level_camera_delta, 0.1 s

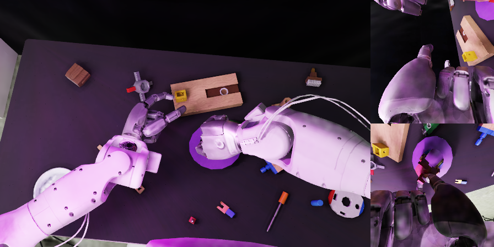R 71 819 168, -7 94 33, 100 8 -2, 6, tips -40 -88 194, -39 -102 194, -24 -78 97, -4 -79 90, 16 -86 80. L -23 787 255, 90 23 38, -43 64 63, 59, tips -51 67 197, -50 138 198, -24 82 99, -5 83 92, 16 87 82. Camera 953, 0 97 26, 100 0 0

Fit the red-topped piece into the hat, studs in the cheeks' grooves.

R500512499500500499494t500500500 L500500500500500500502t500500500i500499500
